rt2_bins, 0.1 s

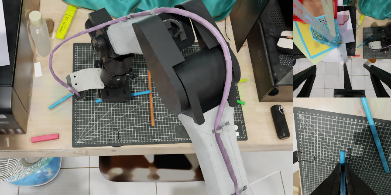R 349 -8 47, -10 13 -99, 98 18 -7, 6. L 272 268 452, 47 2 -88, 3 -100 -1, 90. Camera -2 -1 845, 40 -12 -91, -5 -99 11

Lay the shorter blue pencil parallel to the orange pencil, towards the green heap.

0 130 120 128 128 128 105 255 128 128 128 128 128 128 0
